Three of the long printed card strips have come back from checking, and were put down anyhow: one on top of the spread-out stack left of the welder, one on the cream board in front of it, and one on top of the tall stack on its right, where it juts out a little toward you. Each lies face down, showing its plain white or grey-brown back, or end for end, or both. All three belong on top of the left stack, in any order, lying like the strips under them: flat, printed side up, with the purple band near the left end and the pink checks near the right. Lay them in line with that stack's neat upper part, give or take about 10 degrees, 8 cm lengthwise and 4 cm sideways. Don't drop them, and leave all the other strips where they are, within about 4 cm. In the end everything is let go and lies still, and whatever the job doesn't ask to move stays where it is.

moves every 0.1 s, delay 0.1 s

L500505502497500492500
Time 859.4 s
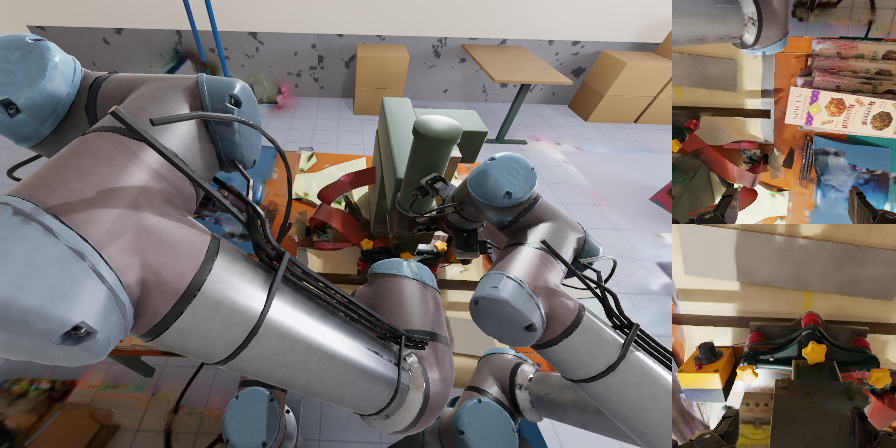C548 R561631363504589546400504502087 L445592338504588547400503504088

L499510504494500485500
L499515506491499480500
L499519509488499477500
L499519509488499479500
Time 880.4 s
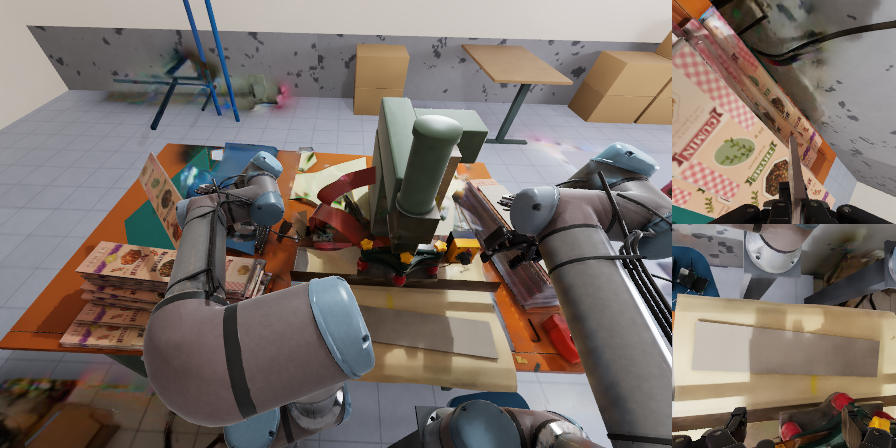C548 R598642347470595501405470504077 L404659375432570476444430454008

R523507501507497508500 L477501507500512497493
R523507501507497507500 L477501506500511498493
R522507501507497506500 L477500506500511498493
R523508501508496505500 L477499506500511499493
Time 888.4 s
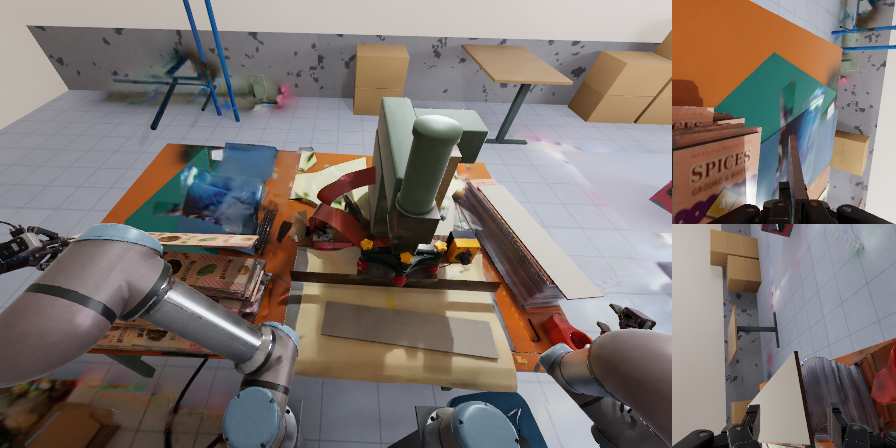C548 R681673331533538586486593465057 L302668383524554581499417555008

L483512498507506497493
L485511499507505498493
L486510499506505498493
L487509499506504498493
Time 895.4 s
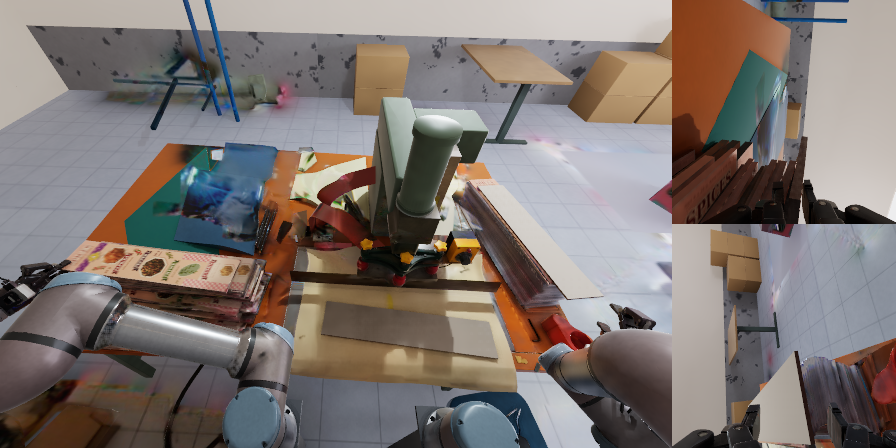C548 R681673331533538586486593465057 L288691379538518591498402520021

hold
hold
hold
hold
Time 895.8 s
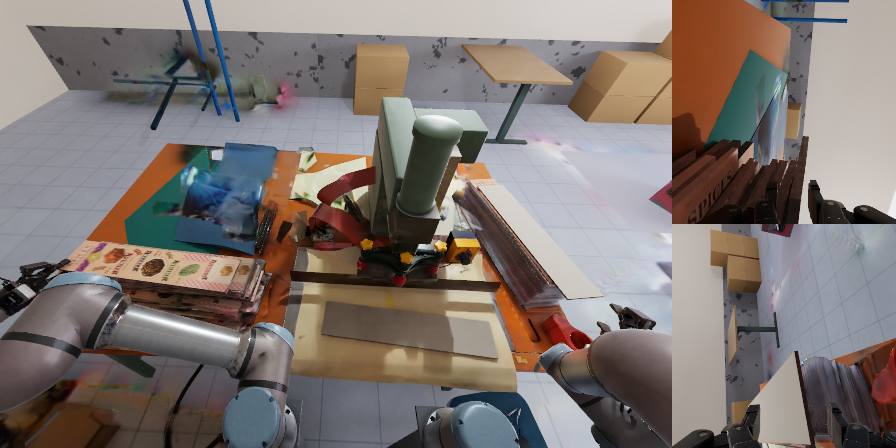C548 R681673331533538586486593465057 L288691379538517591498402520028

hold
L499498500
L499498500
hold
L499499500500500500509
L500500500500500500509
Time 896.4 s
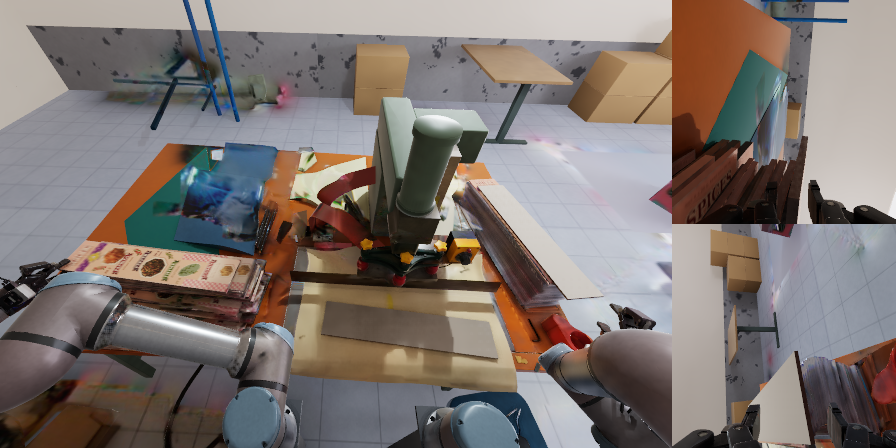C548 R681673331533538586486593465057 L288691379538518591498402520028

L500500500500500500509
L500501500500500500509
hold
hold
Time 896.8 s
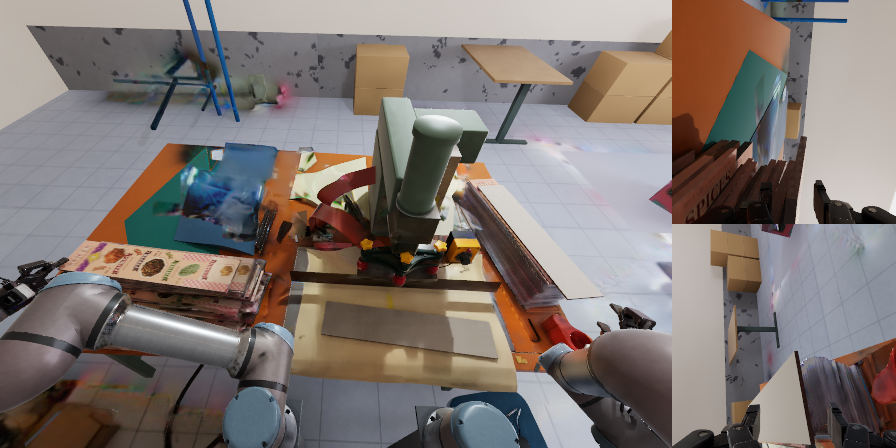C548 R681673331533538586486593465057 L288691379538518591498402520037

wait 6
L498500494
L495500489
L493499484
L491499480
L490499478
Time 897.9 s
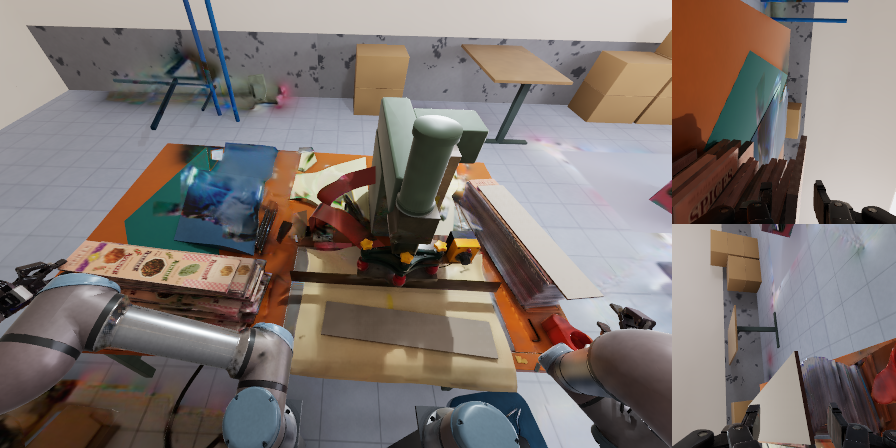C548 R681673331533538586486593465057 L287691377538518591498402520037

L489499477
L489499477
L491500480
L499498485499500500500
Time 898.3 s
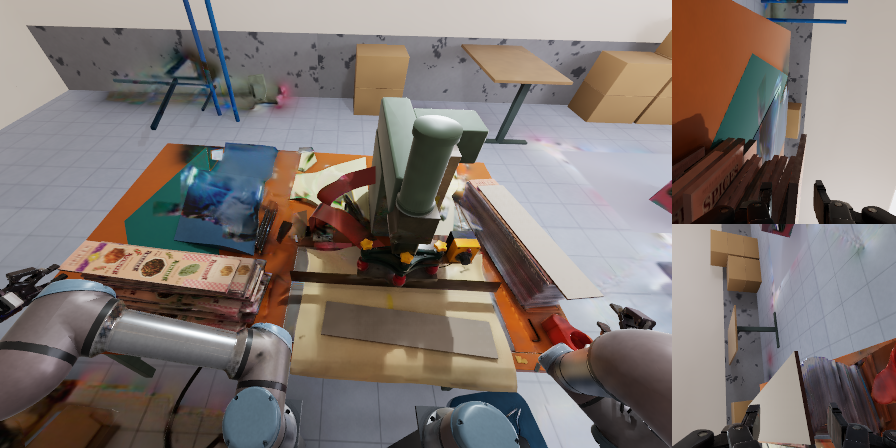C548 R681673331533538586486593465057 L285690371538518591498402520037

L507496488497500500500
L513494491496500501500
L518490492495499502500
L520488493494499502500
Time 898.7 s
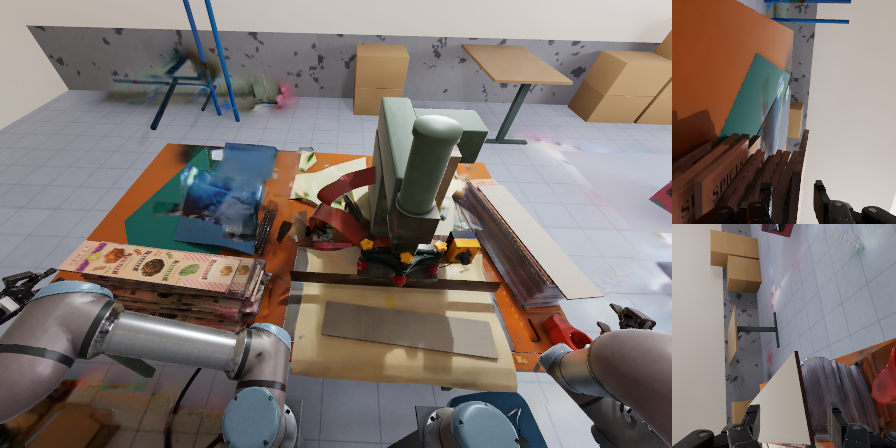C548 R681673331533538586486593465057 L286690368539519590498402521037

L521489493494499502500
L520489494494499502500
L521490494495499502500
L522491495495499502500
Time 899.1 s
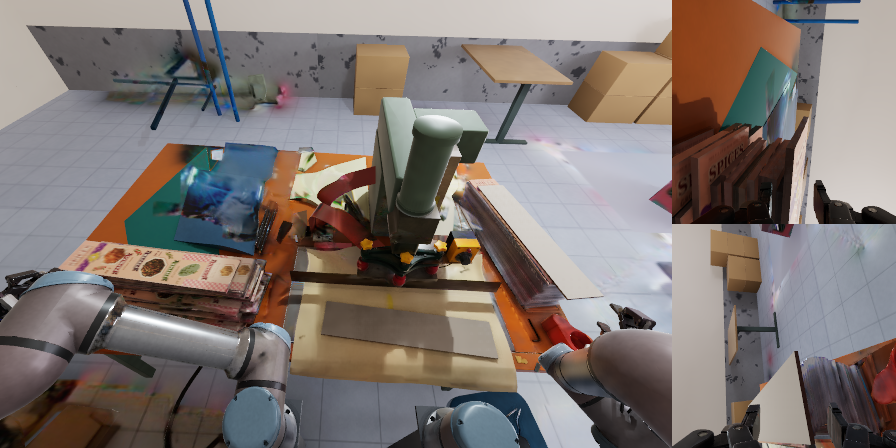C548 R681673331533538586486593465057 L291688367538524590499403526037

L522492495495499502500
L523492495495498502500
L523492495495498502500
L524492494495498502500
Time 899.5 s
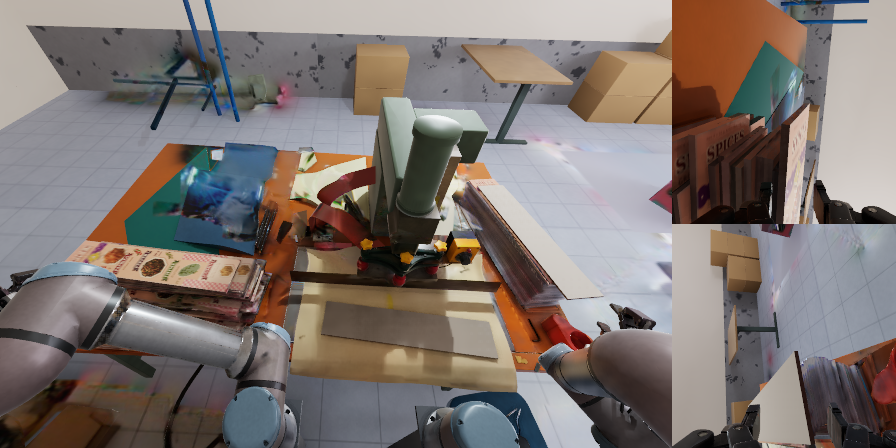C548 R681673331533538586486593465057 L296687366536528589500405530037

L524492494495498502500
L524493494495498502500
L519494496496498502500
L519494496496498501500
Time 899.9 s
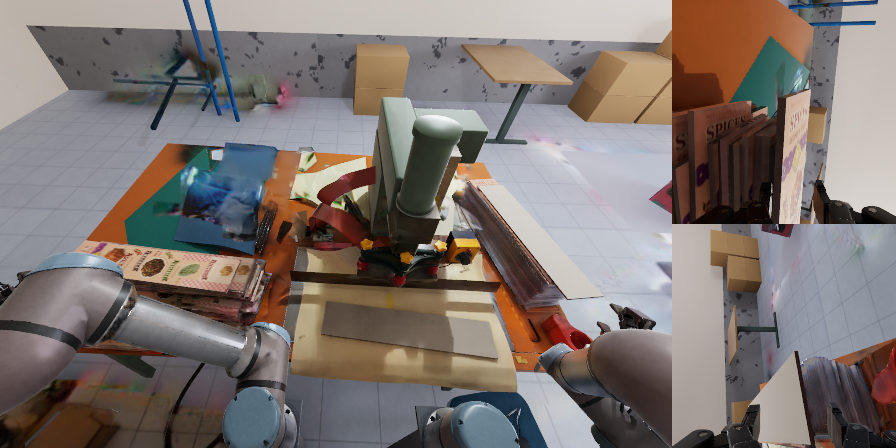C548 R681673331533538586486593465057 L302685365535532588501406534037

L519495496497498501500
L520495496497498501500
L522495496496498502500
L523494495496498502500
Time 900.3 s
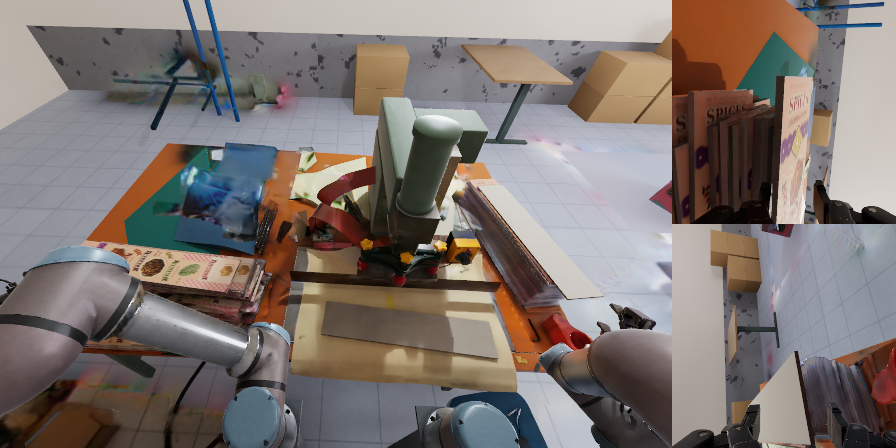C548 R681673331533538586486593465057 L307684364533535588501407537037

L524494495496498502500
L521495496497498502500
L521495496497498502500
L521495496497497502500
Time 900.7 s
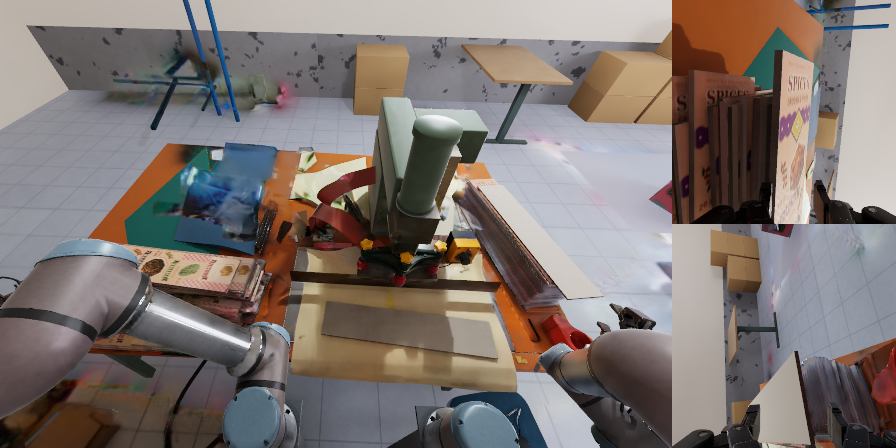C548 R681673331533538586486593465057 L312683364531538587502408540037

L522495496497497501500
L523495496496497501500
L521496496497497501500
L521496496497497501495
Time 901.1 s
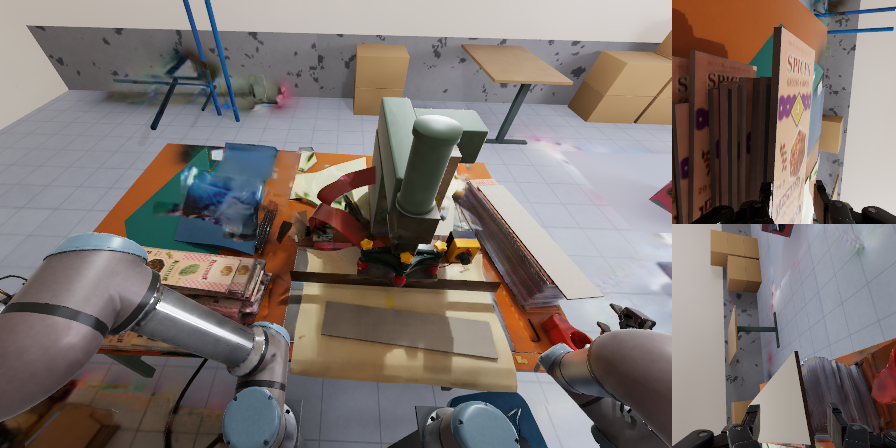C548 R681673331533538586486593465057 L317683363529541587502409542037

L521496496497497502495
L522496496497497502495
L523495496497497502490
L524495496497497502500
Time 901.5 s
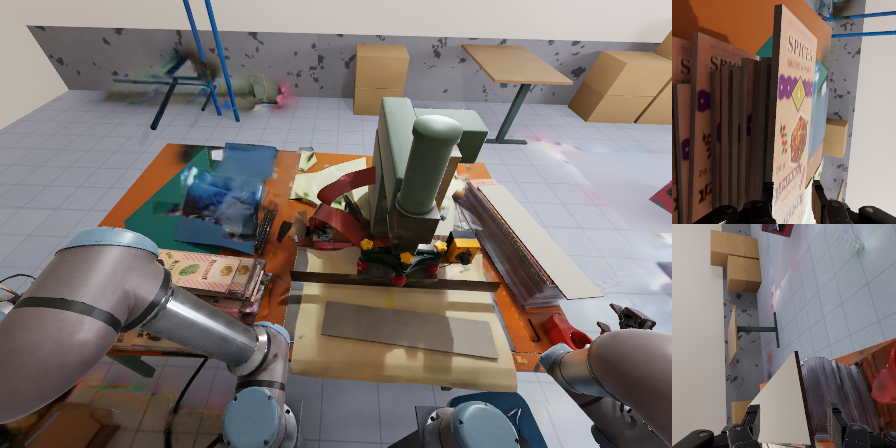C548 R681673331533538586486593465057 L323682362526543586502410544033

L519496497497497501500
L520496497498497501500
L520496497498497501500
L521496497498497502505
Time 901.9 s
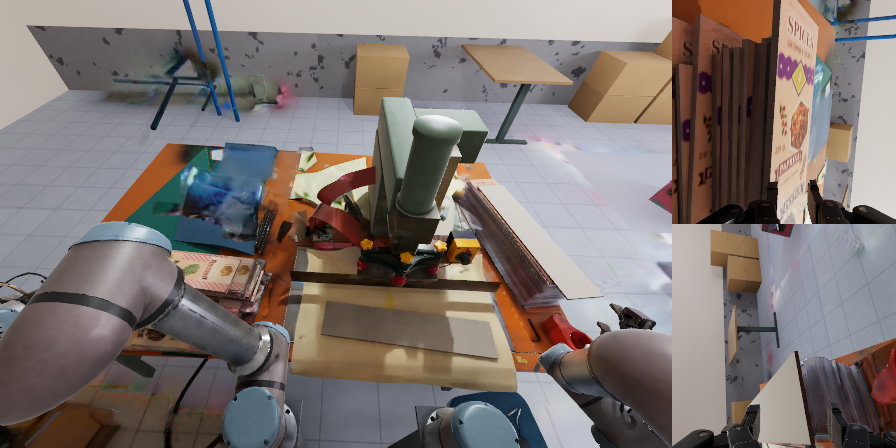C548 R681673331533538586486593465057 L328681362524545586501411547027

L522496497498497502505
L519496497498497502505
L519496497498497501500
L520496497498497501500
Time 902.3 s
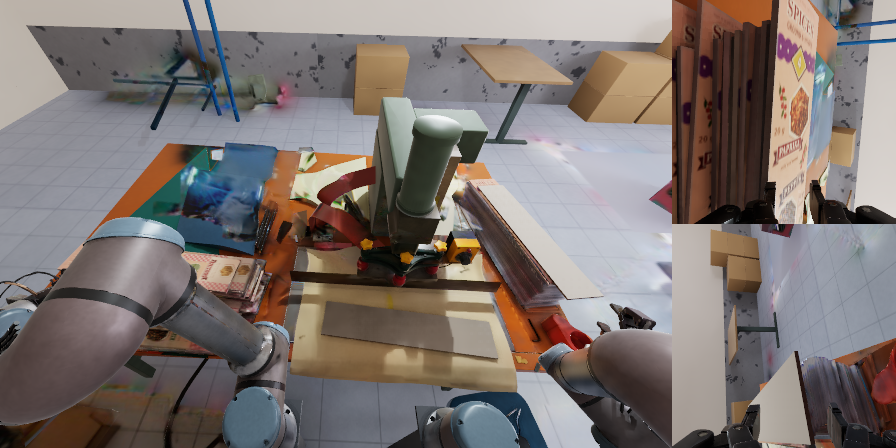C548 R681673331533538586486593465057 L333681361521547586501412548031

L521496497498496501500
L518496497498497501500
L519496497498497501500
L520495497498497502500
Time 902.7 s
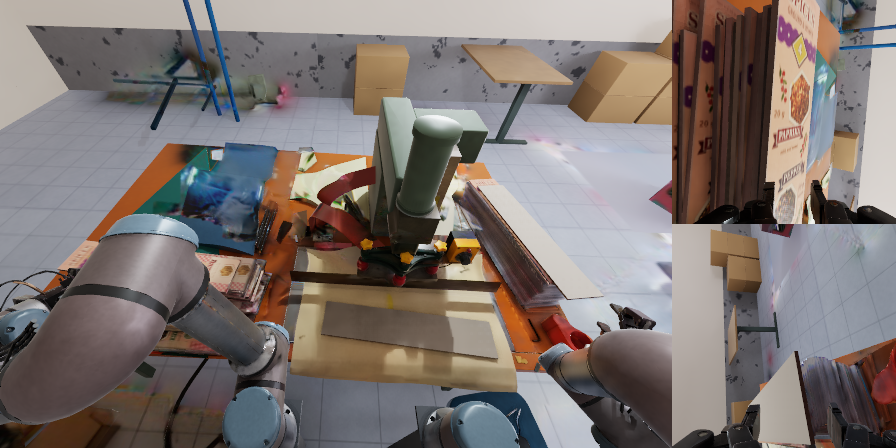C548 R681673331533538586486593465057 L338680361519549585501413549032

L521495497498496502500
L522495497498496502500
L523495497499496502500
L523494497499496501500
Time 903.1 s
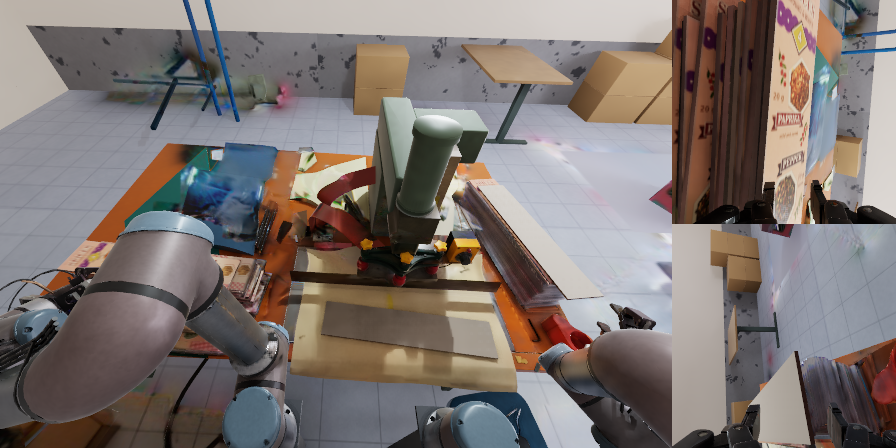C548 R681673331533538586486593465057 L343679360516550585500414551032

L523494497499495501500
L523494498499495501500
L523494498499495502500
L524493498499495502500
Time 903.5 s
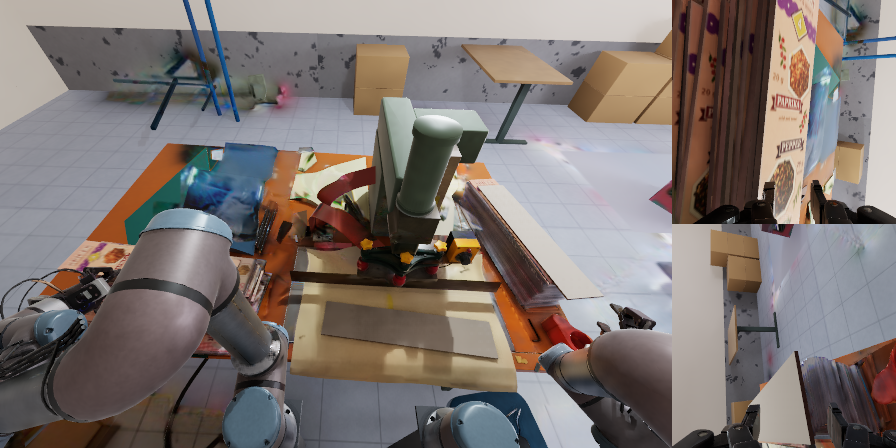C548 R681673331533538586486593465057 L348678360512551585499414552032

L524493498499495502500
L518494498499497501500
L518495498500497501500
L518495499500497501500
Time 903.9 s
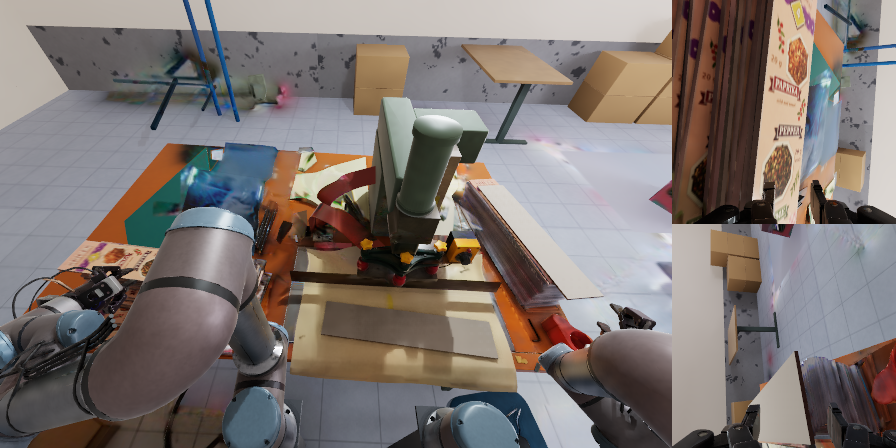C548 R681673331533538586486593465057 L354677360508552585498415552032

L520494499500496501500
L521493499500495501500
L522493499500495502500
L523493499500495502500
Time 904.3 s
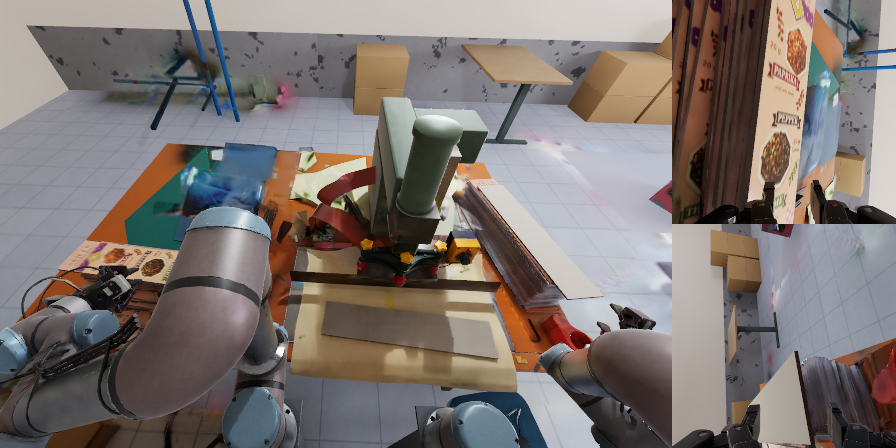C548 R681673331533538586486593465057 L358676359505552585497415552032

L523493499500495502500
L524492499500495501500
L518494499500496501500
L518494500500496501494
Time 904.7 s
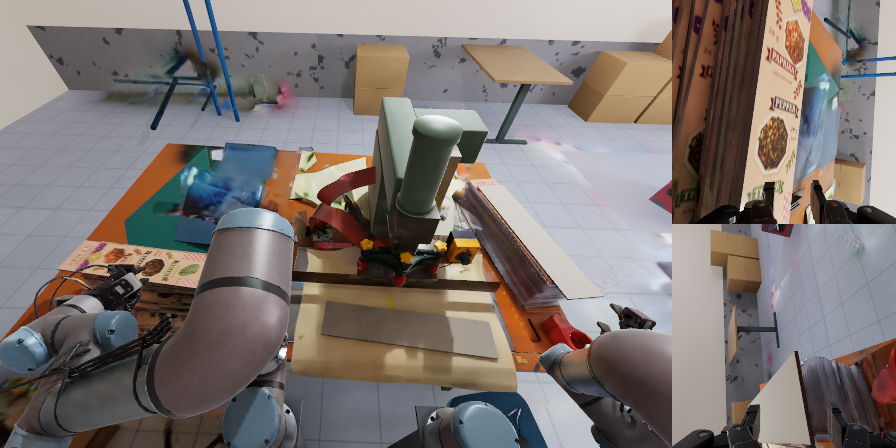C548 R681673331533538586486593465057 L364674359501553585496415553032

L518494501500497501494
L520494501500496501494
L522494502500496501490
L523494502500496501500
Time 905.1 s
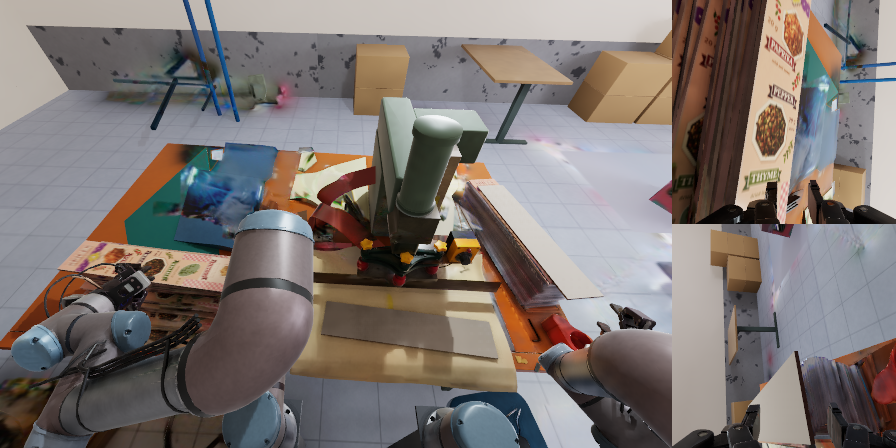C548 R681673331533538586486593465057 L368673360498553585495415553027

L524494502500496501500
L524494502500496501500
L524494502500496501500
L524495503499496501500
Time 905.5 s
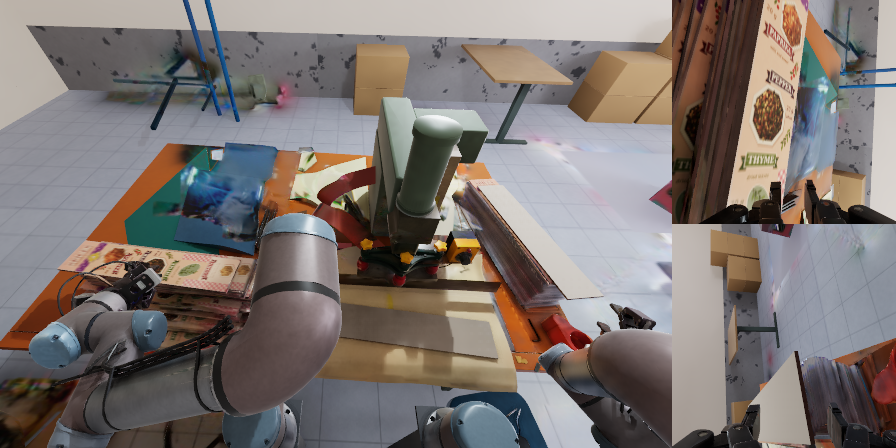C548 R681673331533538586486593465057 L374672360495553585494415552022

L524496503498496501500
L524497504498496501500
L524497504498496500500
L524497505498497500500
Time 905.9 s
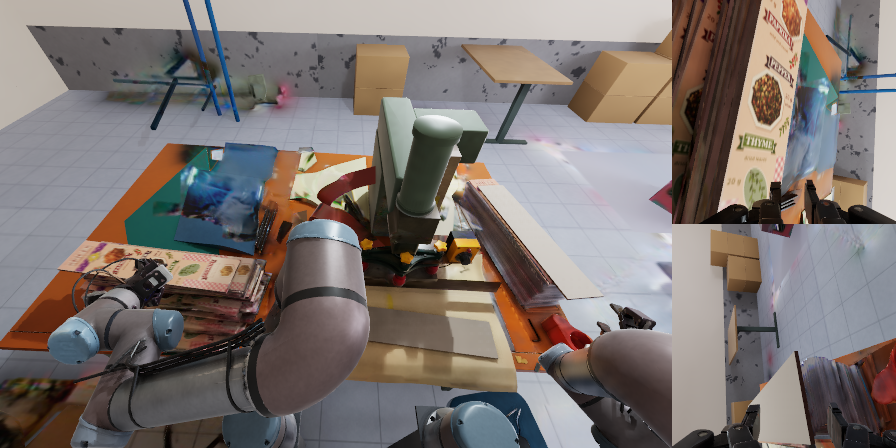C548 R681673331533538586486593465057 L380671361492554584493416553022

L524497505498497500500
L524498505498497500500
L521498504498497500500
L521500505497497500500
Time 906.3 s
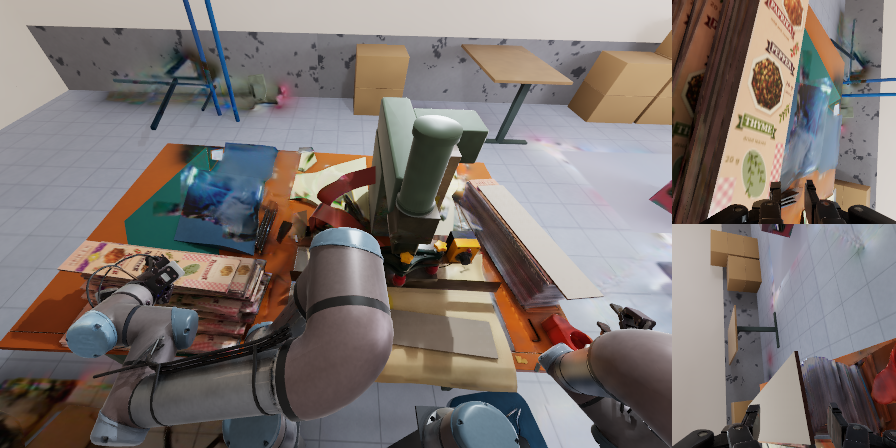C548 R681673331533538586486593465057 L385670362490555583491416554022

L521501506496497501500
L522502507495497501500
L522502507494497501500
L523503507493496500500
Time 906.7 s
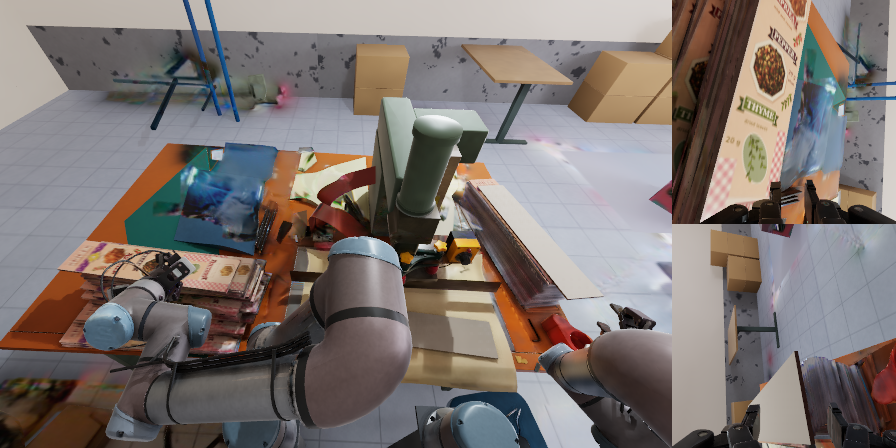C548 R681673331533538586486593465057 L390670364488557581490418557022

L523503507493496500500
L523503507493496500500
L523503508493496500500
L518502506495497501500
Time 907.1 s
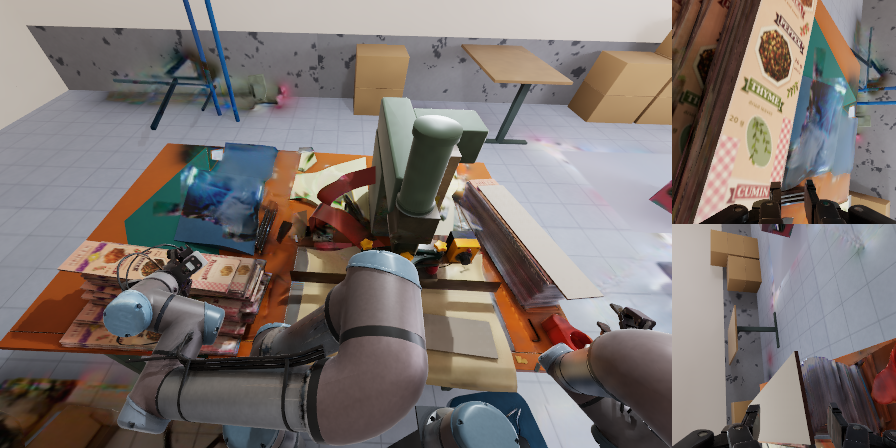C548 R681673331533538586486593465057 L396671366486562577488422561022

L518501507495497502500
L518501508495497502500
L519501509495497503500
L520501510494497503500
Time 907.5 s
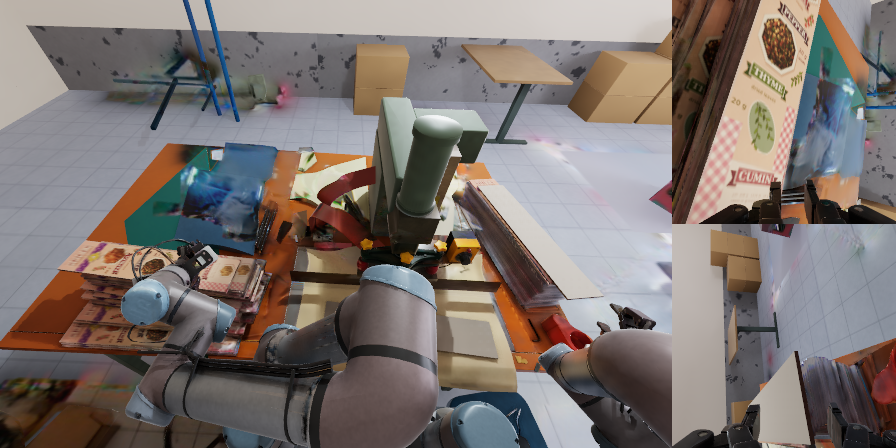C548 R681673331533538586486593465057 L400672368483566574487424564022

L521501510494496504500
L521501511494496504500
L521501511494496504500
L521501510494496504500
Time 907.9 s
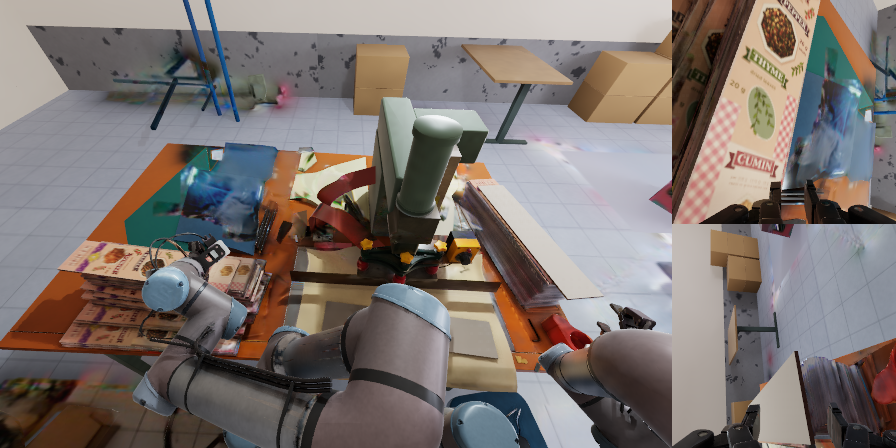C548 R681673331533538586486593465057 L405672370479569570488428568022

L521501510495498504494
L521500510496499505494
L522500509497499505494
L522500509497500505490
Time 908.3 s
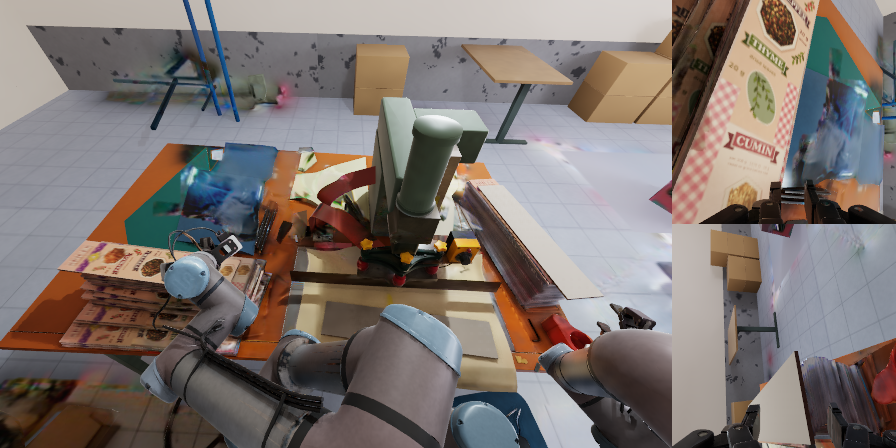C548 R681673331533538586486593465057 L411673373475571566488430571020

L522500509497500505500
L523501509497500505500
L523501509497500505500
L523501508497501505500
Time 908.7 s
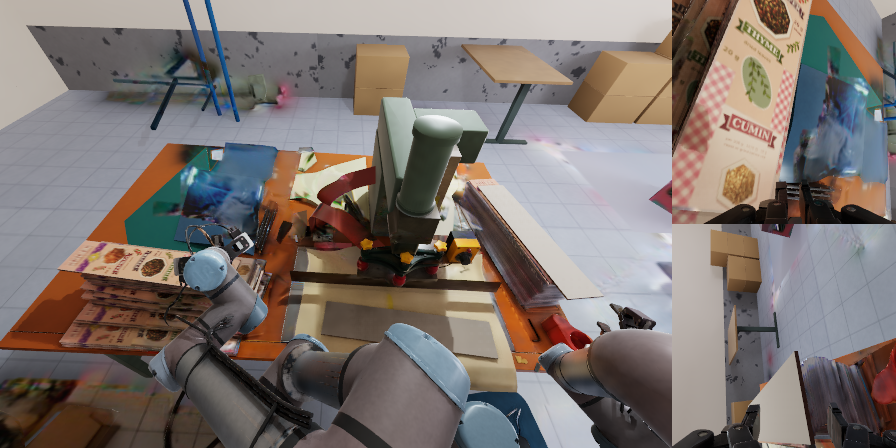C548 R681673331533538586486593465057 L416673375472572564491432573013

L523502507497502505500
L523502506498503505500
L523503505498503505500
L523503505498503505500
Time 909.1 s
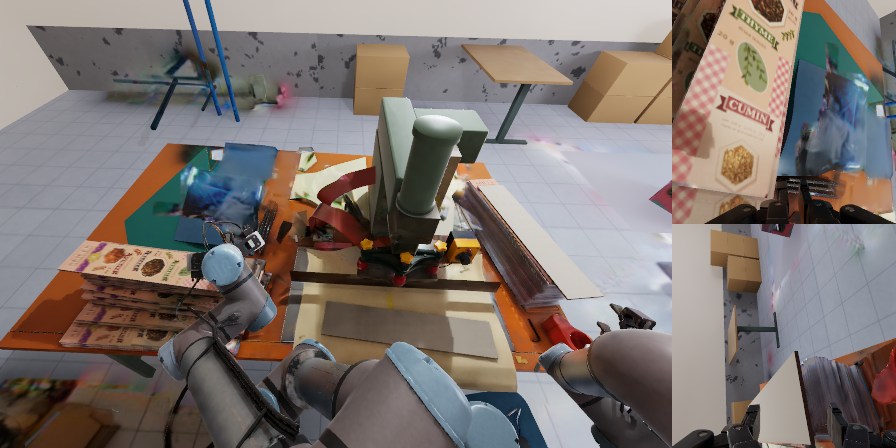C548 R681673331533538586486593465057 L421674377470572562495434575012

L524504504497503504500
L520504503498503504500
L520504502498504503500
L520505502498504504500
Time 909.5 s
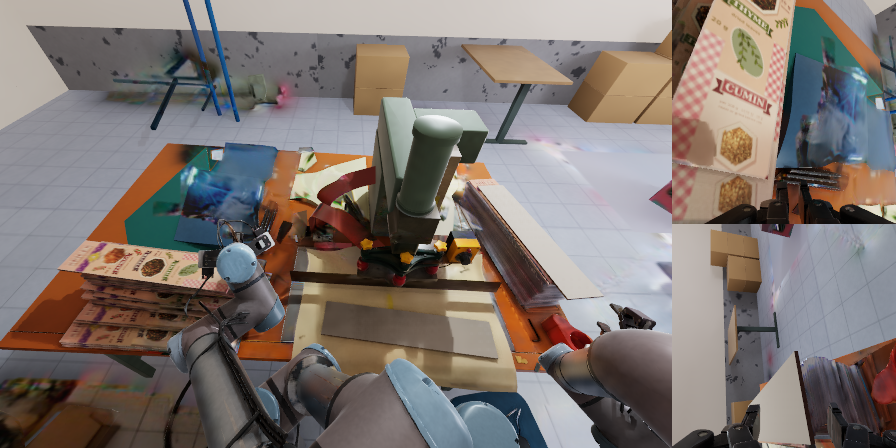C548 R681673331533538586486593465057 L427675378469572562500435576012

L522506501497504504500
L523506501497505504500
L524506500497505504500
L522506500497505504500
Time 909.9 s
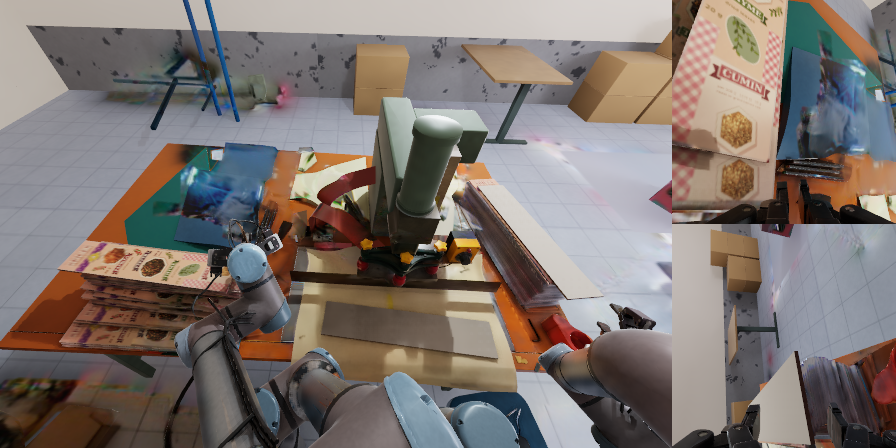C548 R681673331533538586486593465057 L432676379469573561504437577012

L522506500497505504500
L522507499497505504500
L523507498497505504500
L523508498497506504500
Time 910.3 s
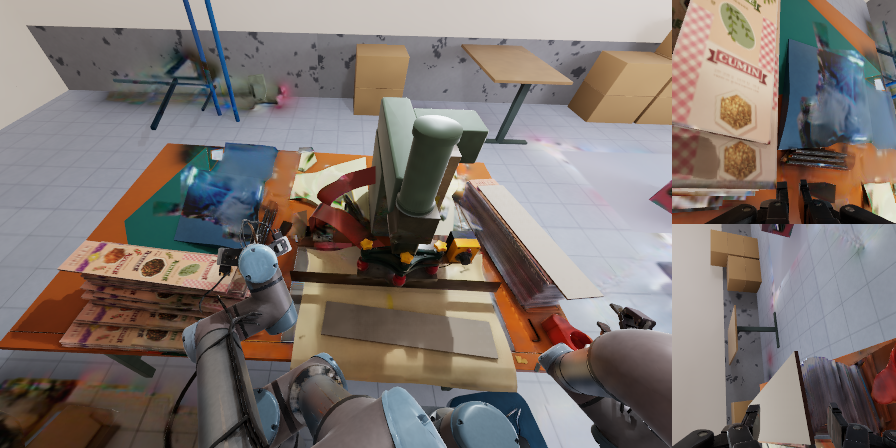C548 R681673331533538586486593465057 L437677379470573561510439579012

L523508497497506504500
L523508497497506504500
L519506498498505504500
L519507497498505504500
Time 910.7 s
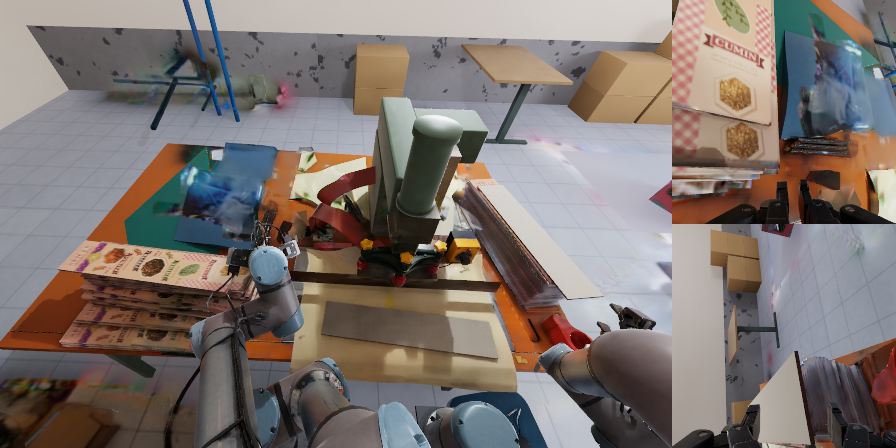C548 R681673331533538586486593465057 L443679378470574560516441580012

L519507497498505504500
L520508496497505504500
L522508496497506504500
L522508495497506504500
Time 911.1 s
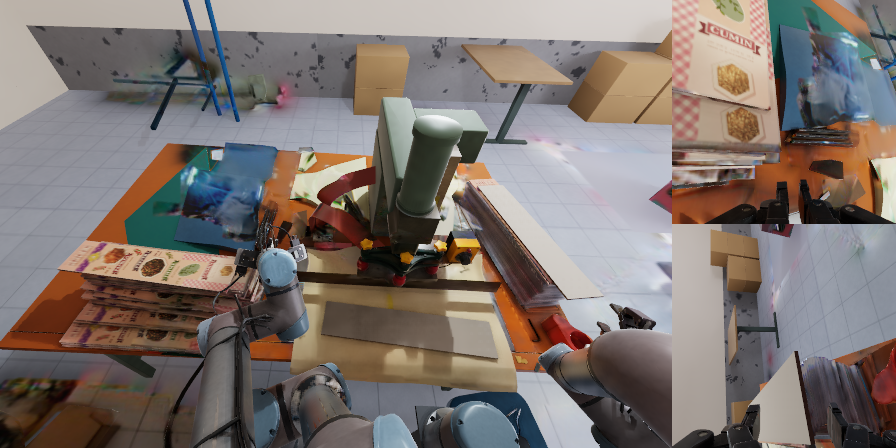C548 R681673331533538586486593465057 L448681378470574560521444580012

L518507496497505503500
L518507495497505503500
L518507495497506504500
L520508494497506504500
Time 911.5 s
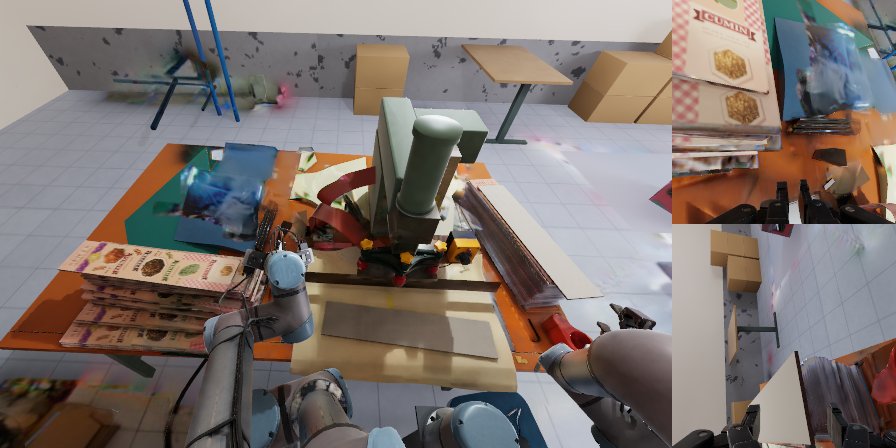C548 R681673331533538586486593465057 L452683377471575560526446580012

L521509494497506504500
L521509494497506504500
L521509493497506504500
L521509493497507504500
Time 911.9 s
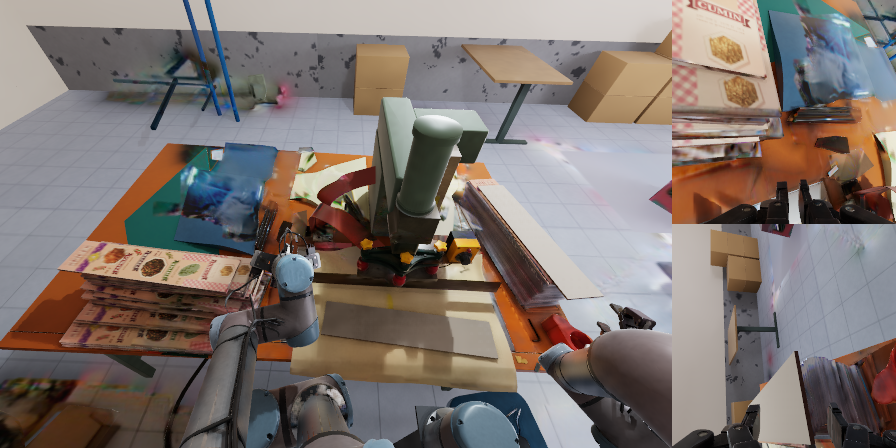C548 R681673331533538586486593465057 L457685375471576559532449580012

L521509492498507504500
L521510492498507504500
L521510491498507504500
L521510491497507504500
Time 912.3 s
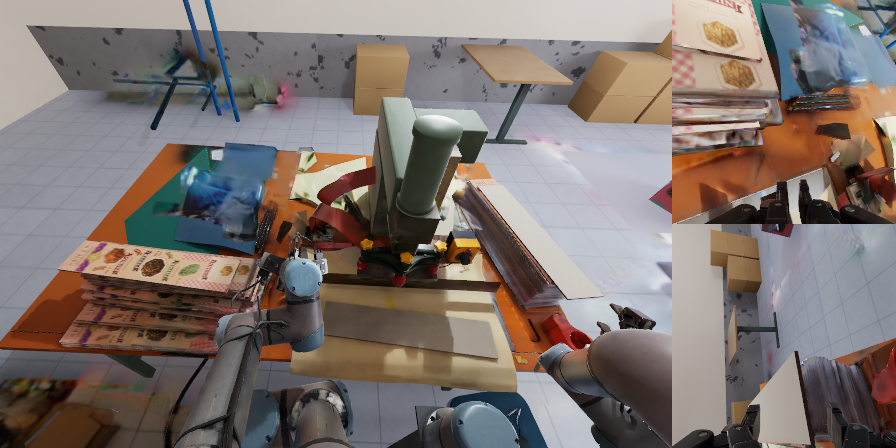C548 R681673331533538586486593465057 L462687374472576559538452579012

L521510491497507504500
L521509491497506503500
L521509491497506503500
L520509491497506503500
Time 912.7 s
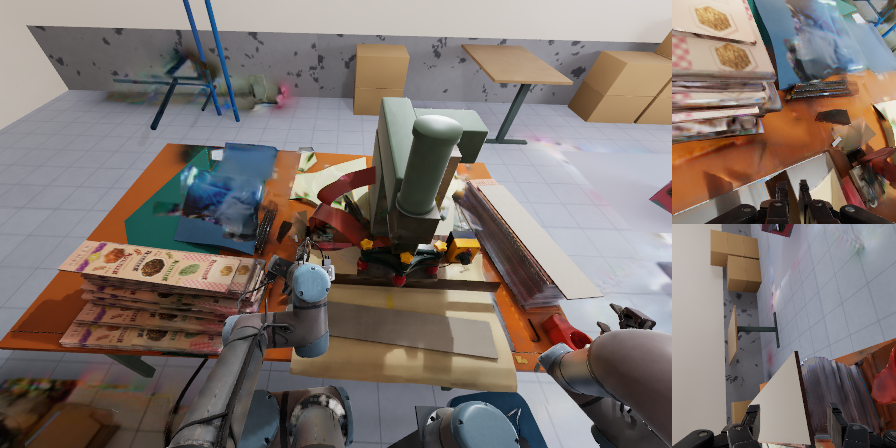C548 R681673331533538586486593465057 L468689372473576559544455578012

L520510491498506503500
L520511490498506503500
L520511490498506503500
L520511490498506502500
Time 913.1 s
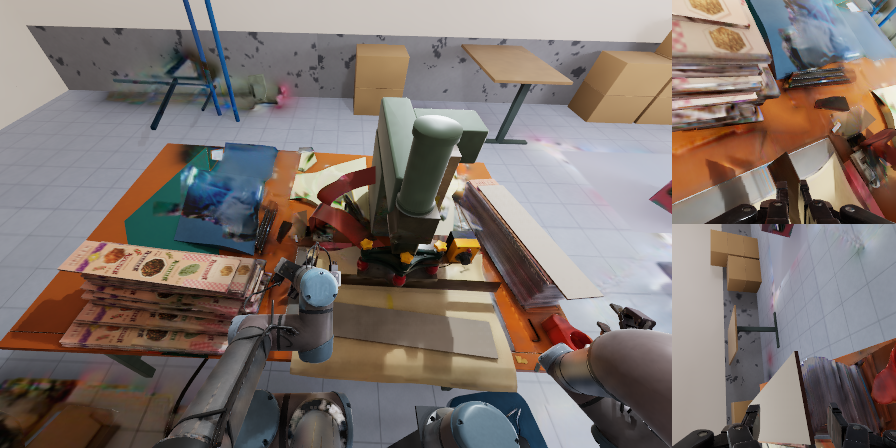C548 R681673331533538586486593465057 L472692370475577558549458577012

L520510490498506502500
L521510490498506502500
L521510490498506502500
L520510490498505502500
